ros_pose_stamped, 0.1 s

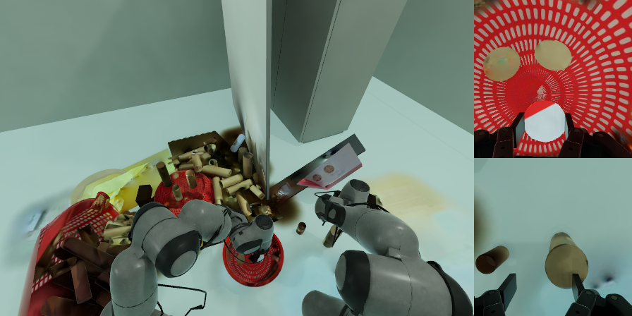R 403 -439 173, 0 -1 -100, -60 -80 0, 69. L 315 -90 44, -2 0 -100, 74 -67 -1, 51. Camera -78 8 1180, 69 1 -73, 0 -100 -1
right_pose: {position: {x: 0.4026, y: -0.4394, z: 0.1729}, orientation: {x: 0.948, y: -0.318, z: 0.002, w: 0.003}}
right_gripper: {position: 0.0689}
left_pose: {position: {x: 0.3150, y: -0.0900, z: 0.0441}, orientation: {x: -0.915, y: -0.404, z: 0.008, w: 0.003}}
left_gripper: {position: 0.0510}

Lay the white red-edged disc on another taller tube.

right_pose: {position: {x: 0.3929, y: -0.4046, z: 0.1832}, orientation: {x: 0.956, y: -0.292, z: 0.000, w: -0.001}}
right_gripper: {position: 0.0687}
left_pose: {position: {x: 0.3335, y: -0.0642, z: 0.0733}, orientation: {x: -0.915, y: -0.402, z: -0.002, w: 0.001}}
left_gripper: {position: 0.0110}
